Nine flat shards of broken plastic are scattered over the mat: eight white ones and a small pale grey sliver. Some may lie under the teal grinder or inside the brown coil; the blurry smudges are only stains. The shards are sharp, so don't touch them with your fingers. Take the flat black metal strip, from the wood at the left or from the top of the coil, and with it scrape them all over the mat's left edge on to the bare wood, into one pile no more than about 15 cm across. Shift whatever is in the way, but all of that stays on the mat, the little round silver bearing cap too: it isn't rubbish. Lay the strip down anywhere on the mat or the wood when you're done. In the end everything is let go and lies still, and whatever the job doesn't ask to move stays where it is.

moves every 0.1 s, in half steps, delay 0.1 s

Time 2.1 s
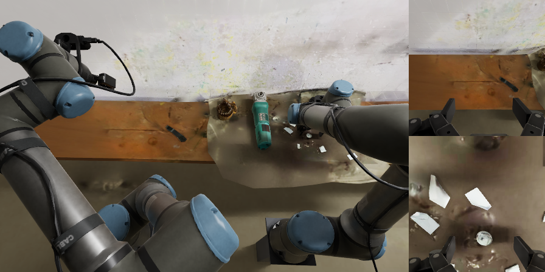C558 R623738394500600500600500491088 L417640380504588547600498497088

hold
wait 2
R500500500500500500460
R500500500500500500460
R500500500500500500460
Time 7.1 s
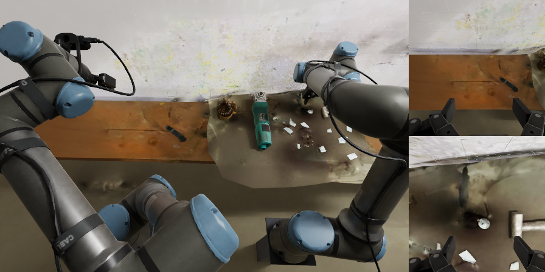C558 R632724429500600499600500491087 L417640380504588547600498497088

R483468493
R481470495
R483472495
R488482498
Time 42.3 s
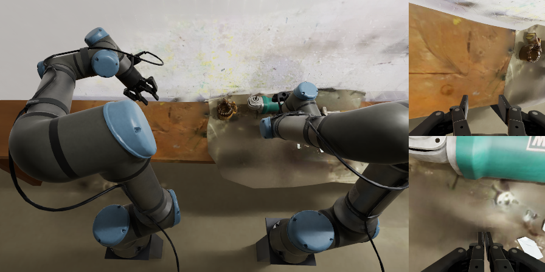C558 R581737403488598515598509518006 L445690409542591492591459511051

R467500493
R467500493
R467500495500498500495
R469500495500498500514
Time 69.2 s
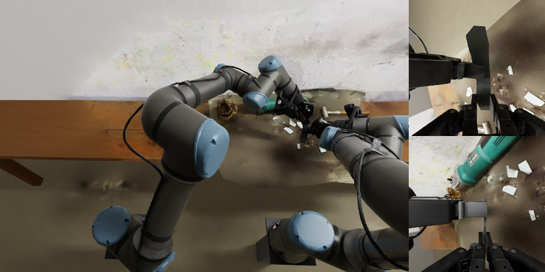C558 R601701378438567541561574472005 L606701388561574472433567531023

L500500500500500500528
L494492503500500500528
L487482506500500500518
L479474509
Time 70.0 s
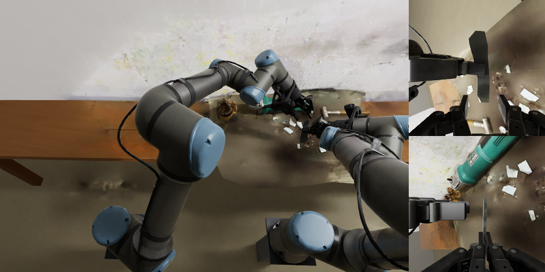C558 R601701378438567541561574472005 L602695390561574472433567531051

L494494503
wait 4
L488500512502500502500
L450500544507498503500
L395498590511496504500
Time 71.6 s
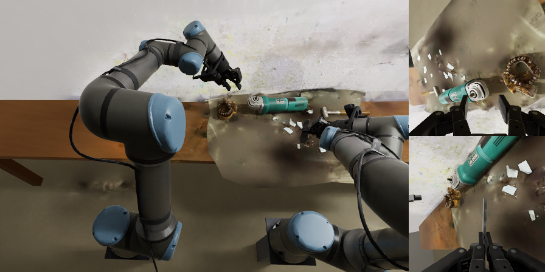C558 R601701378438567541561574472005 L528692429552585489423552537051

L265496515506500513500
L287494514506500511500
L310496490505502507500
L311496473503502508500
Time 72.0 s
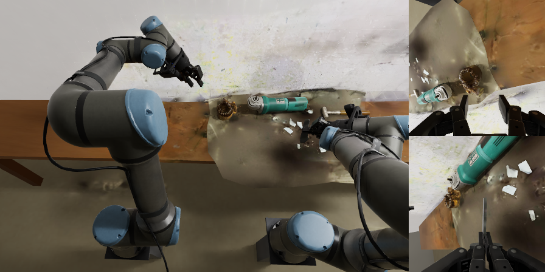C558 R601701378438567541561574472005 L490691432546588492420546539051

L260496455502502510500
L310496449501502508500
L359498452
L416498467
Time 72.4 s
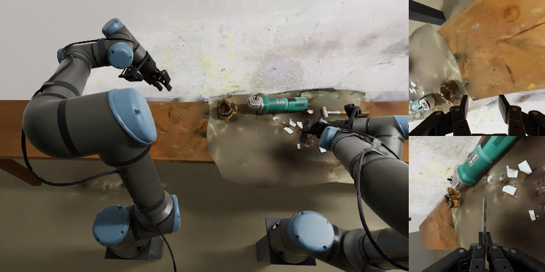C558 R601701378438567541561574472005 L455690425542590493418541540051

L463498484
L491500495
hold
hold
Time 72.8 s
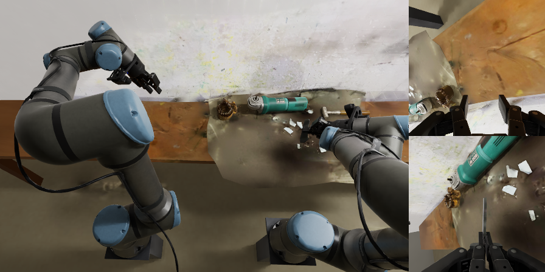C558 R601701378438567541561574472005 L448690422542590493418541541051

hold
R503506504500498498495
R510522513498496488495
R523544529494490475495
R536564545492484461495
R546576558490480453495
R553584564491476447495
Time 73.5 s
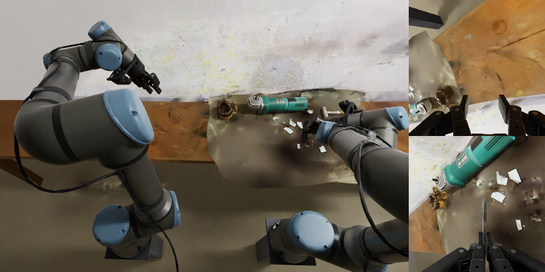C558 R606711384450580533577559474005 L448690422542590493418541541051

R558580574491474443495
R561574577491472441495
R559564580491472441495
R552552575493474446495
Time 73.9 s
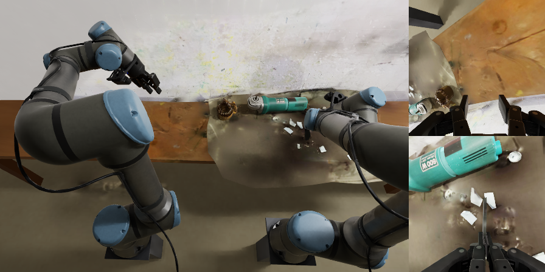C558 R616723396474594523594530485005 L448690422542590493418541541051

R544538570494478452495
R531526556496484464496
R518514538498488476495
R509506517498494490495
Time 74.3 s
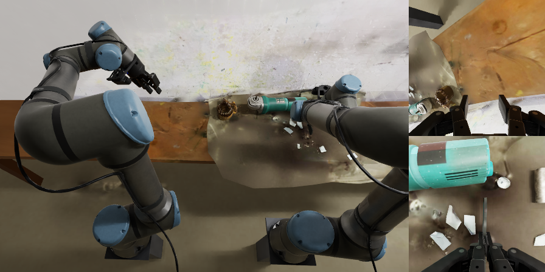C558 R623731408499598517600501497005 L448690422542590493418541541051

R503500508
hold
hold
hold
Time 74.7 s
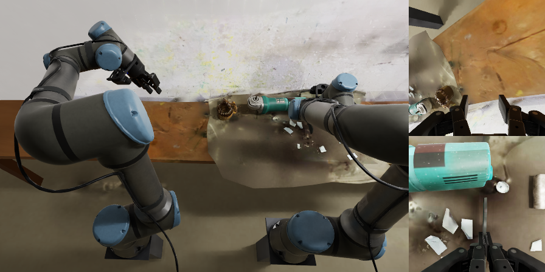C558 R624731409500599517600500498005 L448690422542590493418541541051

hold
R500510502
R500530502
R500538502
R500528498
R500510498
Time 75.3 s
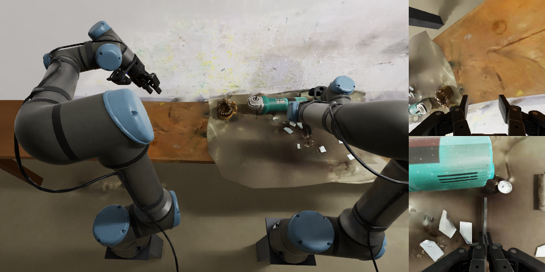C558 R624735409500599517600500498005 L448690422542590493418541541051

hold
hold
hold
R500500498500500500514
hold
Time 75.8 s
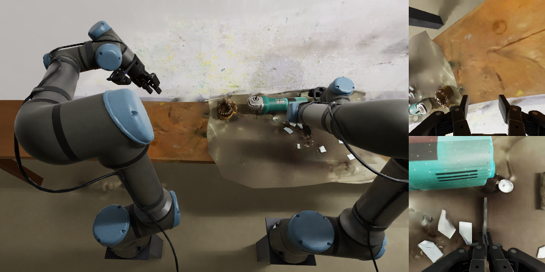C558 R624736409500599517600500498005 L448690422542590493418541541051

R500504500
R500506500502500500491
R488506500500498502487
R475504498500498502487
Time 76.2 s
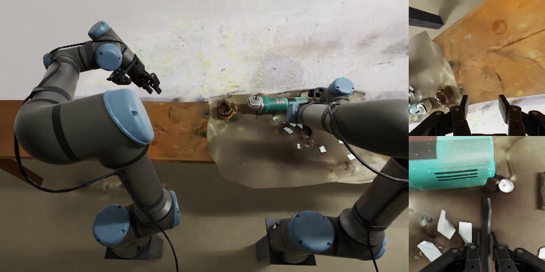C558 R624736409500598518600500498012 L448690422542590493418541541051

R465502499499496504500
R465500499
R466496501501494504500
R464498500501494504495
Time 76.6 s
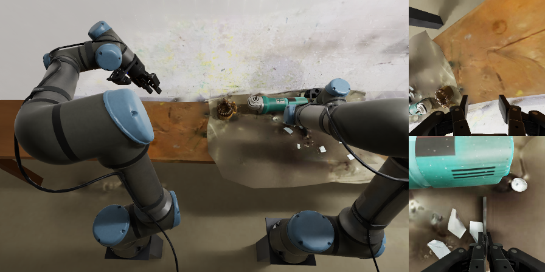C558 R618737408498599517600502500006 L448690422542590493418541541051

R464498502501494504514
R474498500
R473498498500496502500
R471498498501496504490
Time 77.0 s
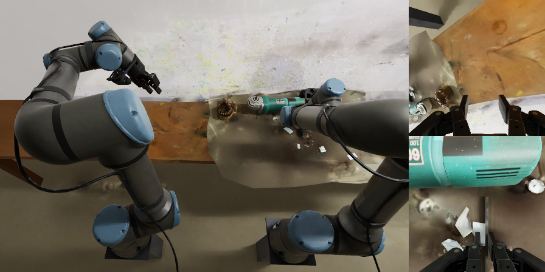C558 R613737408496598517600504503020 L448690422542590493418541541051

R463498498501494504486
R465498499501494504486
R465496497501494504500
R465496499501494504500
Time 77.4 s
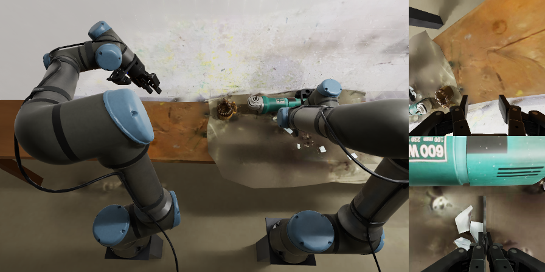C558 R607737408493598517600506506005 L448690422542590493418541541051

R465498497501494504500
R474498500
R473498498500496502495
R471496498500494500514
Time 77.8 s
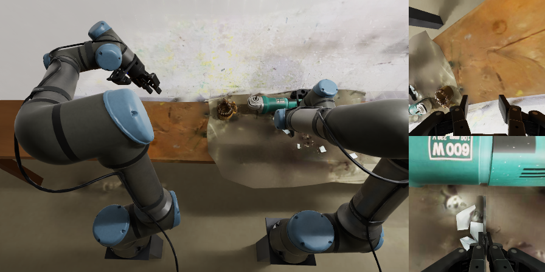C558 R602737408491598517599508509005 L448690422542590493418541541051

R465498495500492500500
R465498495500494500500
R467498495500494500490
R467498495500494502486
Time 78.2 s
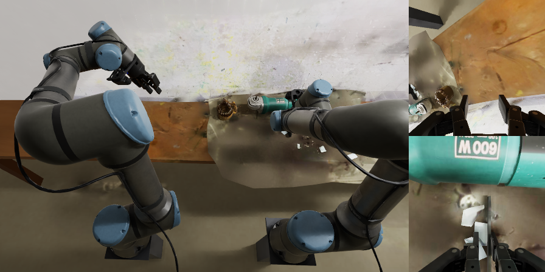C558 R596737407490598516599508513019 L448690422542590493418541541051

R467498495500492502486
R473498496
R471498497
R471498497500496500500
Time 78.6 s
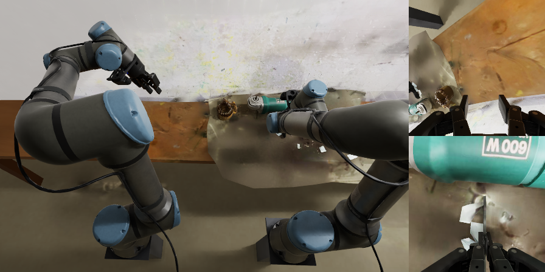C558 R591737406488598516598509517005 L448690422542590493418541541051

R465498495
R467496495500494500495
R466498491500494500514
R467498493500494500500
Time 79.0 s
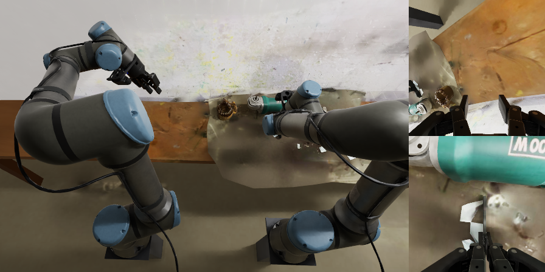C558 R584737405488598515598509520005 L448690422542590493418541541051

R467498493500494500500
R475498496502496500490
R475498494502498500486
R473498494500500500486
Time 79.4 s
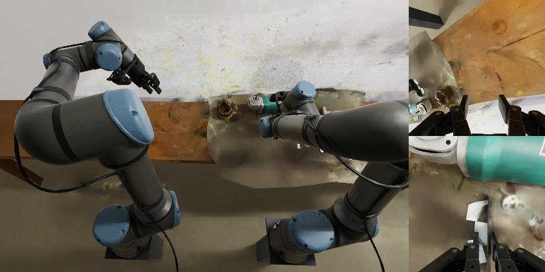C558 R580737404488598515597509522013 L448690422542590493418541541051

R467496493
R467498493
R467498493
R467498493
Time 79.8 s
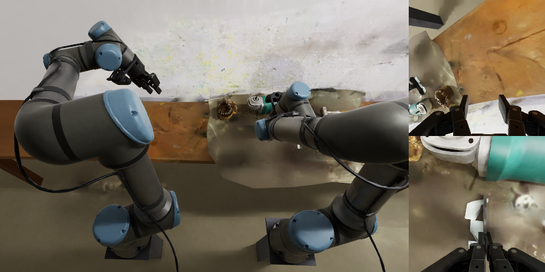C558 R574737403488598514597509522005 L448690422542590493418541541051

R467498493
R473498494502502500495
R473498494502504500514
R473498494
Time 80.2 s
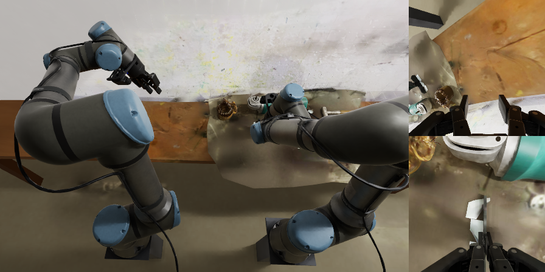C558 R569737402488598515597509521005 L448690422542590493418541541051

R467498493500504500500
R467498493500504500490
R465498494500504500486
R467498495500504500486
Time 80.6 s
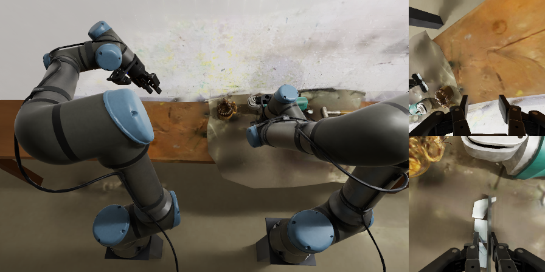C558 R563737400488598515598509519013 L448690422542590493418541541051

R467498495
R473498494
R473498494500504500500
R471498497500506500495
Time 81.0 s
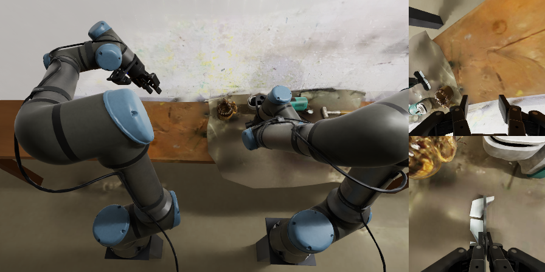C558 R558737399489598515598509517005 L448690422542590493418541541051

R467498497500508500514
R465498497502506500500
R467498497502506500500
R467498495500506500490
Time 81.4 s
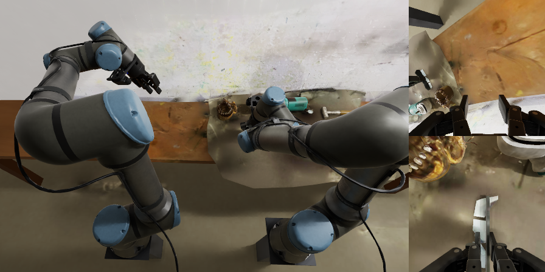C558 R552737399489598516599509512017 L448690422542590493418541541051

R467498495500506500486
R471498497500504500486
R471498498502504500500
R471498498500504500500
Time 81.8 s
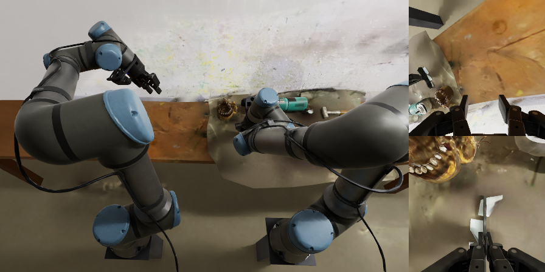C558 R547737398490598516599508509005 L448690422542590493418541541051

R465498499500506500500
R465498499500506500495
R465500499500506500514
R465500499500506500500
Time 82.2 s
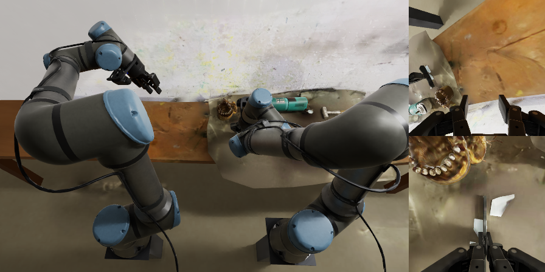C558 R541737397491598517600508505005 L448690422542590493418541541051

R465500499
R471498498500504500490
R472498500500504500486
R470498501500504500486
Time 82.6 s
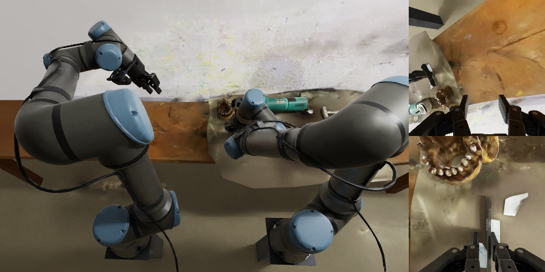C558 R536737397491598517600509503013 L448690422542590493418541541051

R466500501
R466500501500504500500
R466500501
R465500499
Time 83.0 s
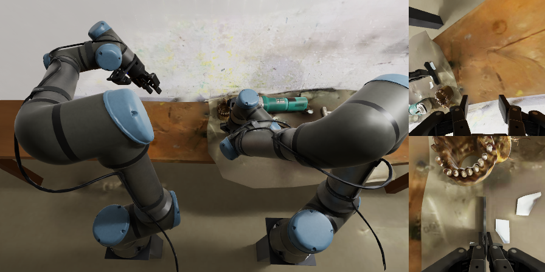C558 R530737397491598517600509500005 L448690422542590493418541541051

R465500499500502500495
R472500500500504500514
R472498502
R470498503
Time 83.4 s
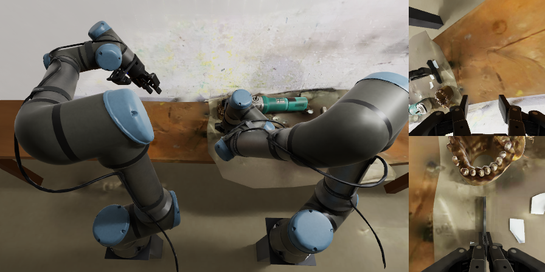C558 R525737397492598517600509498010 L448690422542590493418541541051

R464500502500502500490
R464500502500502500486
R466500501500502500486
R466498501
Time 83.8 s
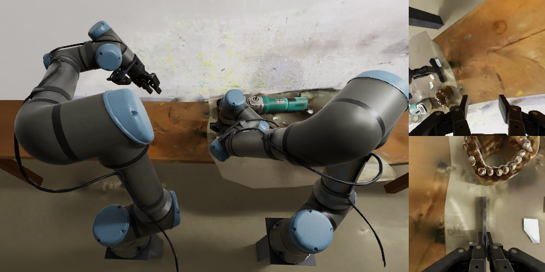C558 R518737398492598518600509497005 L448690422542590493418541541051

R466500501
R472500500
R472500502500502500495
R470498503500502500514
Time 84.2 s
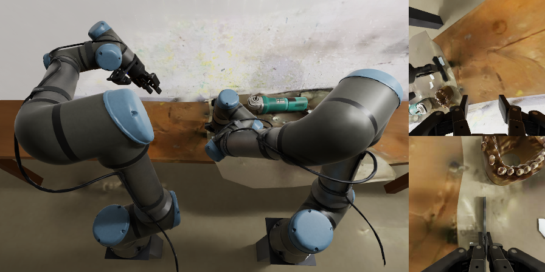C558 R514737398492598518600509496005 L448690422542590493418541541051

R464498504
R466500501
R466500501500502500490
R466500501500502500486
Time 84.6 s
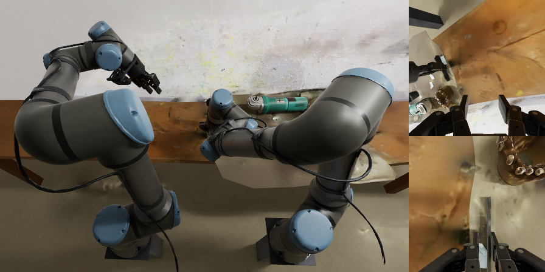C558 R508737398492598518600509495019 L448690422542590493418541541051

R466500501500502500486
R472500500
R474500502
R476500502
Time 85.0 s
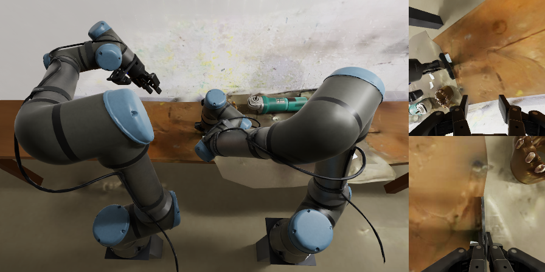C558 R503737398492598518599509494005 L448690422542590493418541541051

R474500502
R478500501
R478500501
R482500501
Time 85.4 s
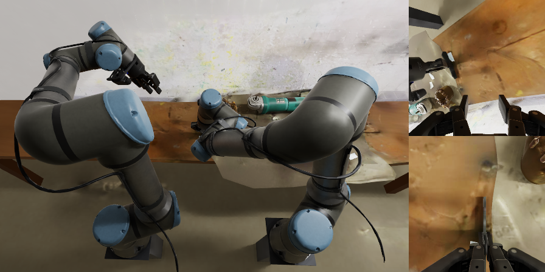C558 R498737399492598518599509494005 L448690422542590493418541541051

R482500501
R486500502
R486500502
R488500500
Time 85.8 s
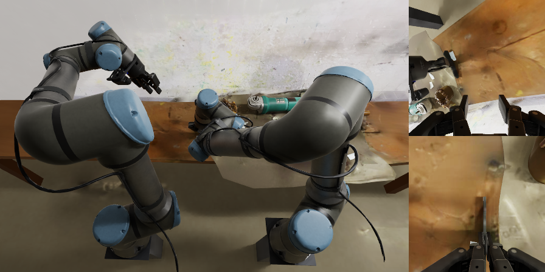C558 R496737399492598518599509494005 L448690422542590493418541541051

R488500500
R488500500
R490500502
R490500502
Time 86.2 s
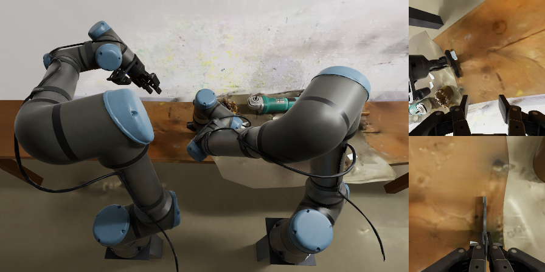C558 R494737399492598518599509494005 L448690422542590493418541541051

R492500501
R492500501
R492500499
R492500499
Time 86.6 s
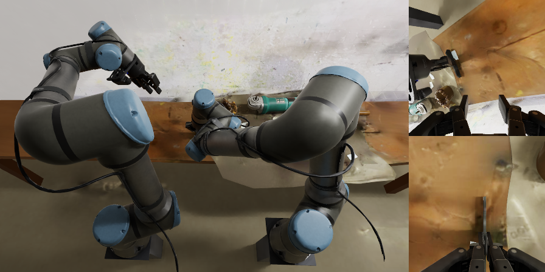C558 R493737399492598518599509494005 L448690422542590493418541541051

R492500499
R494500501
R494500501
R494500501
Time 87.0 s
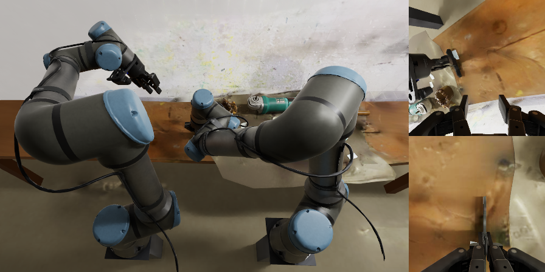C558 R492737399492598518599509494005 L448690422542590493418541541051

R496500501
R500500500
R504498499
hold
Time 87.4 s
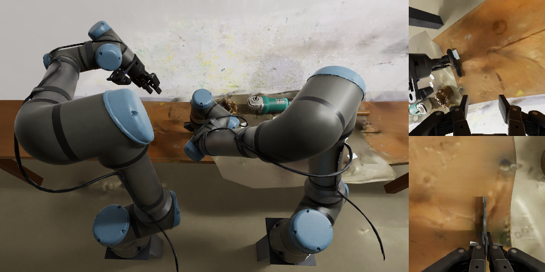C558 R491737399492598518599509494005 L448690422542590493418541541051

hold
hold
hold
hold
